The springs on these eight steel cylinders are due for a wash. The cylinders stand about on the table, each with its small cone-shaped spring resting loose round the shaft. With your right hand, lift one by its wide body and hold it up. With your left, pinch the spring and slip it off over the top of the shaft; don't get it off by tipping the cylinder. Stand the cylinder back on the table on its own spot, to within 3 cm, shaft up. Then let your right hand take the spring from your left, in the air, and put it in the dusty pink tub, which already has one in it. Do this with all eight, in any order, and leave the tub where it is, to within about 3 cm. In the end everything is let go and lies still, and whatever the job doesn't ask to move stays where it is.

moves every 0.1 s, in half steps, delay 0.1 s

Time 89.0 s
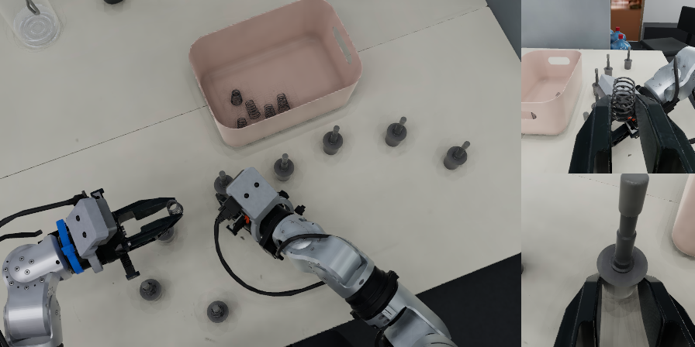C572 R484733318438551560569500572025e548708263 L473689299590507544544498410017e439696234

R488520498 L494496498
R487512496 L496498499
R489506494 L494500498
R488504492 L494500498
R489502490500496500528 L496500499
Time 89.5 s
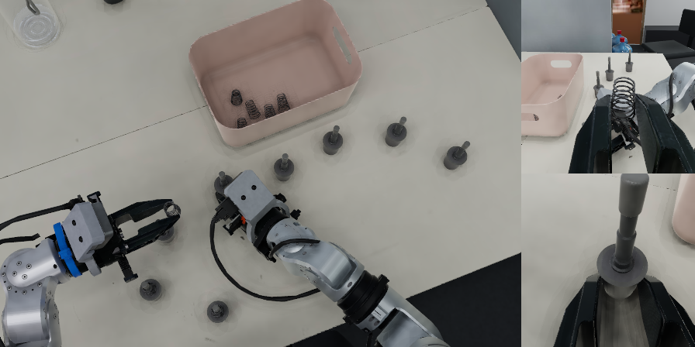C572 R484736320440550562572499570025e546709262 L473688299590505544544499410017e439697233

R489500490500496500528
R495490484500494500519
R499482478500494500500
R510464472503486503500
R517452470504480506500
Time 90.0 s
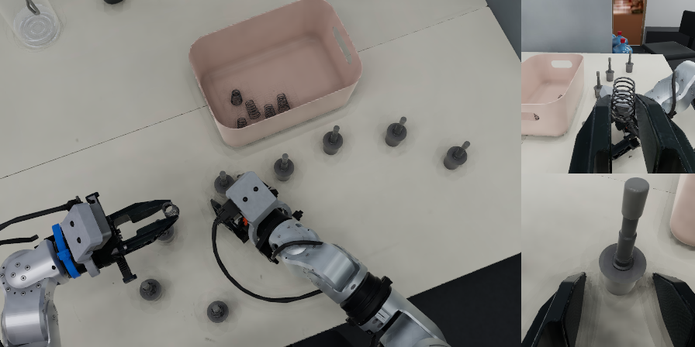C572 R485733318439549562570498571051e550708262 L472688299590505544544499410017e439697233

R523434470509466511500
R521422469509454518500
R527410471511444523500 L513508506498506499490
R529400472509438528500 L525514513497510501490
R534400474509438530473 L552530528499520502490
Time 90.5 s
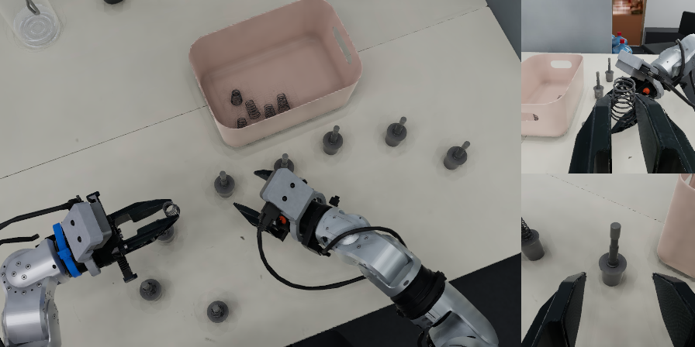C572 R494717314417538541543498590051e563703263 L474688300591504542542498409017e440697236

R538402475506440532473 L572542537499526502490
R536414480503448528485 L582548540499528504490
R532420486502454526500 L583550536498526506490
R523434489501462522500 L575540529498520506490
R516446491501468517500 L566532524498516506490
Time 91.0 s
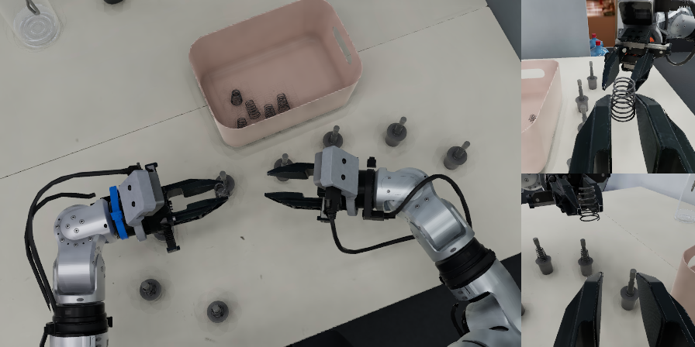C572 R500699310402518505505499600025e570695267 L491696308597504525525498403017e448697247

R502466494498478512500 L547522516501510504490
R491478497497486508500 L537514510501506504490
R492490497496494505500 L522506503
R495496496 L516500501
L511500499
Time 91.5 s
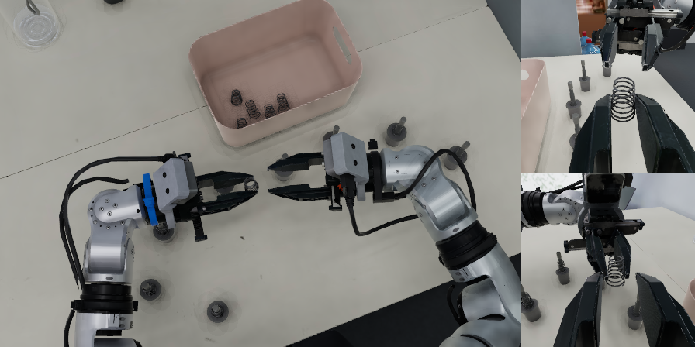C572 R500694310401513495495499600025e569694271 L497699310598505522522497402017e452697252

L511498499
L511498499
L511498499
L507498498
hold
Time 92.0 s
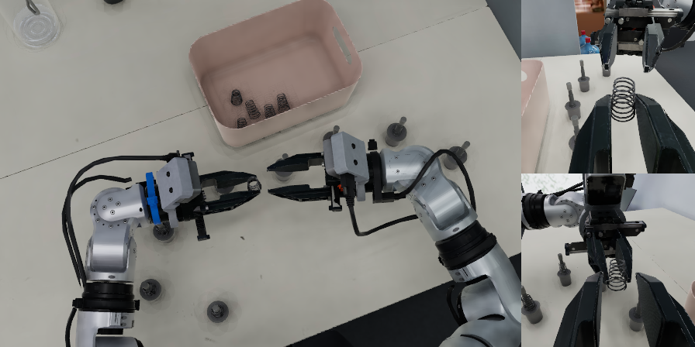C572 R500694309401512495495500600025e568694271 L498699310598506520521498402017e453697252

hold
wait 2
R487504500
R475506498
R471510499503500497500
R473512499
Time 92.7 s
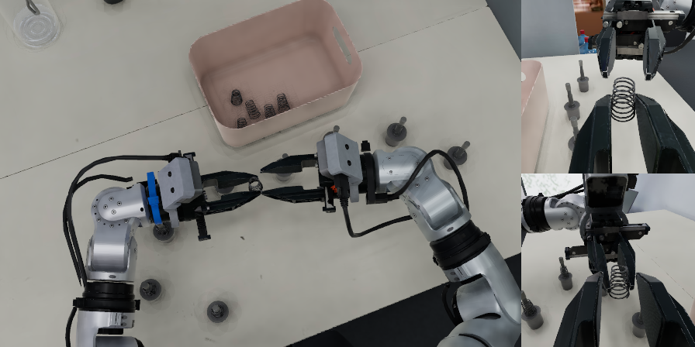C572 R497695309401512494494501600025e567695271 L498698309598506520520498402017e453697252

R479508499
R485506499
R490504499
R492504499
R496506499501500498481
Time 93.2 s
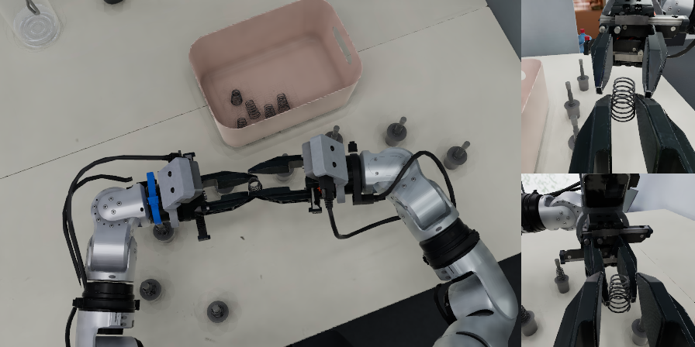C572 R494695309401512494494500600025e565695272 L498699309598506520520498402017e453697252

R498506499501500498481
R500506500501500498491
R500506500501500498493
R500506500501500498493 L500498500501500498518
R500504500501500498493 L498498499501500498518
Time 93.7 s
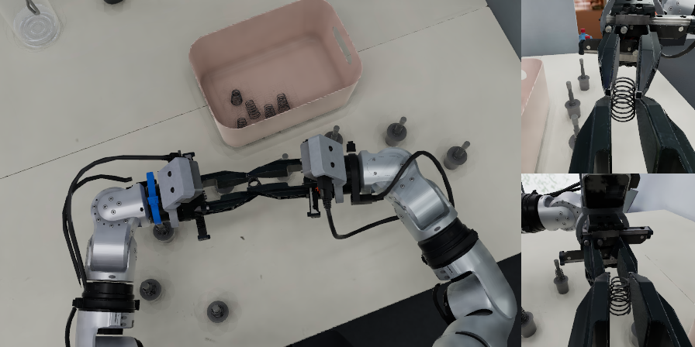C572 R493695309401512495494499600014e565695272 L498699310598506521521498402021e452697252

R508498509499506496490 L483498494500498500513e480494491
R516492520498512493490 L465496490500496500500e470494482
R516488547499526485490 L434494476499486504500
R513482568500538481490 L413494464496476505500
R506488589496550473490 L388486452495464509500
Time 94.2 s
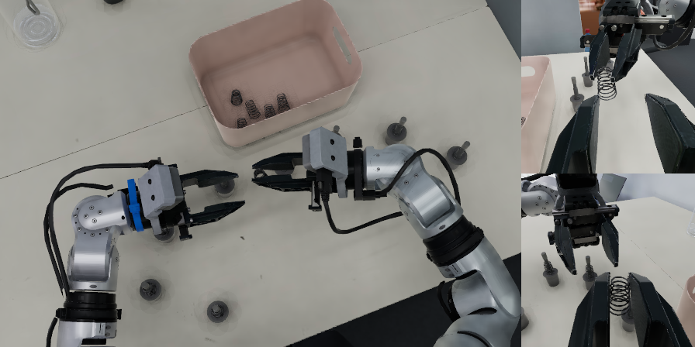C572 R495696316403522507508500600014e565693275 L487698306596508528528498404034e446696245

R503496598493556470490 L379476447497458508500
R503506604490560467490 L382474448497458508500
R505516603484562465490 L393472456497460508500
R508530596479564468490 L410474466498466506500
R512538590477566467490 L422480469498470506500
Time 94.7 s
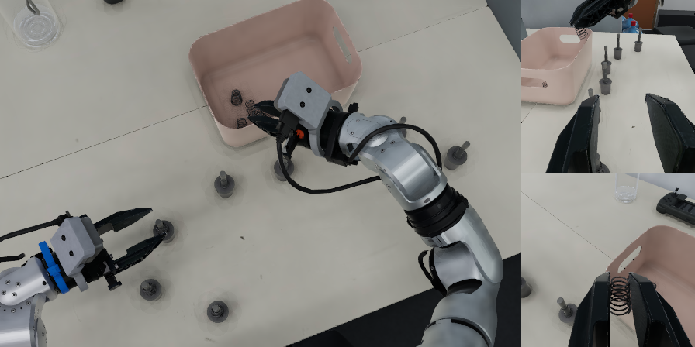C572 R494697338423546544550500587014e556687284 L463694295583515554555498416034e435694225

R519552576474566470490 L441486480499476504500
R526558568474564470490 L454492485499482504500
R528560554476558477490 L471496492497488503500
R526556547479552480490 L480502496497492503500
R520548536485540487490 L486504497497494503500
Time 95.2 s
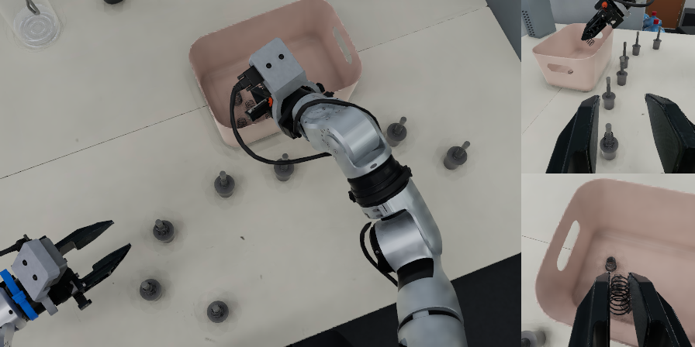C572 R497710350458569559582501557014e540684289 L456692292577516562563499422034e434691218

R513538530489530490490 L488506498495496503500
R509520524497518495490 L488508498495496503500
R502510520501510498490 L488508498496496501500
R497498516 L489506501
R494490513 L491504501
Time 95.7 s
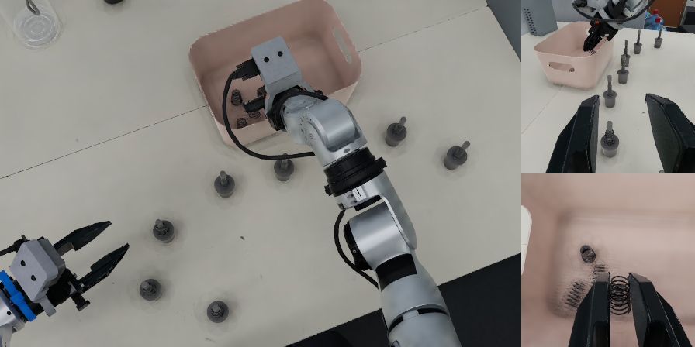C572 R500719353471576558590500544014e534682289 L455692292576517563564498423034e433691218

R492482510506498502535 L496504501
R491478508506498500535
R487466500510492501525
R483456494511488504507
R467432474518474508500
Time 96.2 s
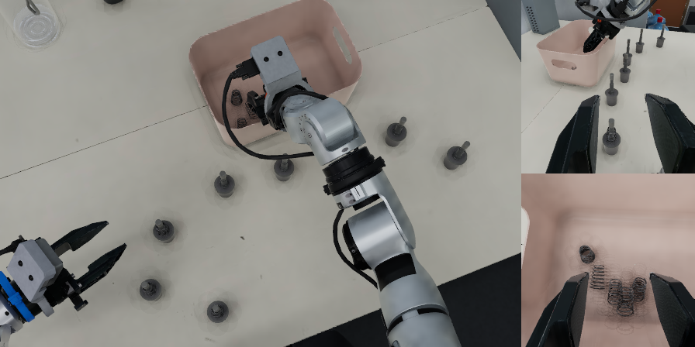C572 R499717352469575559589500546047e535683289 L454693292576517563564498423034e433691218

R458416454521464511500
R441412423525452515500
R428416400525446519500
R423446377523444520500
R424468367521446520500
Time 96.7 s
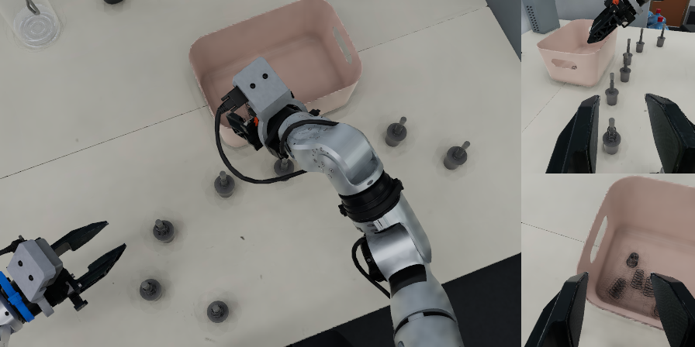C572 R488704336444563554570501571047e541690285 L454693292576517563564498423034e433691218

R426504361517446518500
R429528360515448518500
R439546374511452516500
R446550391512458515500
R455550420511468512500
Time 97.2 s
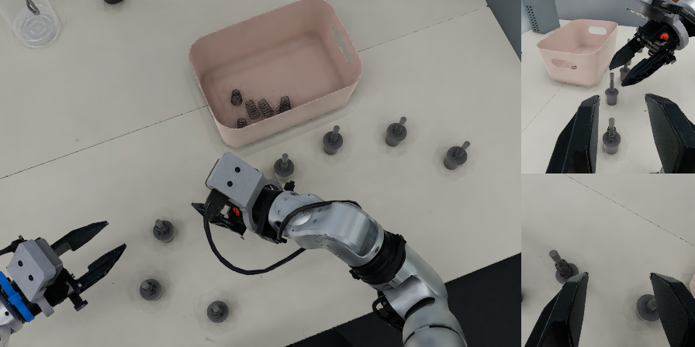C572 R476714308422553534541502591047e547701275 L454693292576517563564498423034e433691218

R460548436508474509500
R470538463506484506500
R478532478504490506500
R486514491503494505500
R489500494
